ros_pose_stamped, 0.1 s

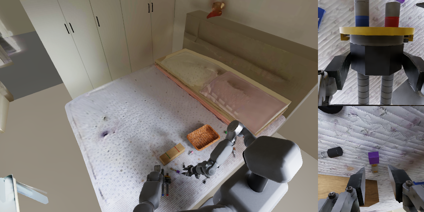R 391 13 59, 52 29 -80, -49 87 0, 35. L 387 216 168, 9 -35 -93, -61 -76 23, 64. Camera 41 520 1495, 56 -40 -73, -58 -81 0
right_pose: {position: {x: 0.3907, y: 0.0133, z: 0.0589}, orientation: {x: -0.243, y: 0.918, z: 0.079, w: 0.303}}
right_gripper: {position: 0.0348}
left_pose: {position: {x: 0.3866, y: 0.2158, z: 0.1682}, orientation: {x: 0.933, y: -0.310, z: 0.102, w: 0.155}}
left_gripper: {position: 0.0640}

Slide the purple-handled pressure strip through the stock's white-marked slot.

right_pose: {position: {x: 0.3937, y: 0.0148, z: 0.0547}, orientation: {x: -0.242, y: 0.918, z: 0.080, w: 0.304}}
right_gripper: {position: 0.0359}
left_pose: {position: {x: 0.3855, y: 0.2167, z: 0.1677}, orientation: {x: 0.933, y: -0.309, z: 0.101, w: 0.156}}
left_gripper: {position: 0.0445}
